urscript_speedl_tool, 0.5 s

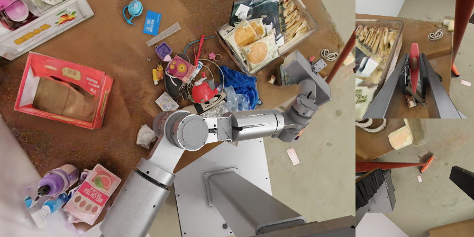R 797 877 200, 0 100 -3, 98 1 18, 96. L 514 813 198, 47 70 54, 71 7 -70, 12. Camera 960, 8 100 1, 100 -8 0

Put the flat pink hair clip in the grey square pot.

speedl(in_tool([0.000, 0.000, 0.000, 0.00, 0.00, 0.00]), a=5) # right
rq_move(0) # right
speedl(in_tool([-0.088, 0.029, 0.045, -0.01, -0.05, -0.17]), a=5) # left
rq_move(255) # left
